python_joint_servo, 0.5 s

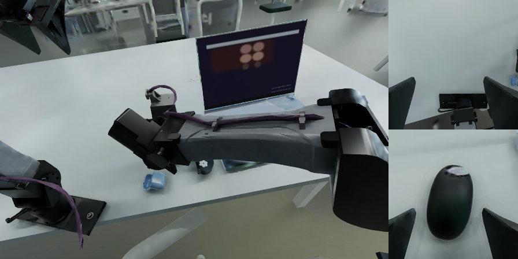R joints 78 155 136 -34 53 46, 238 175 33, 85 20 -48, 23 -97 0, 86. L joints 10 86 110 -88 4 10, 273 443 299, 44 1 -90, -1 -100 -1, 87. Camera -79 6 420, 67 20 -71, 20 -98 -9
right.servo_j([1.367, 2.705, 2.374, -0.588, 0.917, 0.809])
right.gripper.move(0.086)
left.servo_j([0.179, 1.500, 1.919, -1.536, 0.076, 0.175])
left.gripper.move(0.087)

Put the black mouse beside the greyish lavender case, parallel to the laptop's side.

right.servo_j([1.335, 2.764, 2.435, -0.558, 0.872, 0.732])
right.gripper.move(0.087)
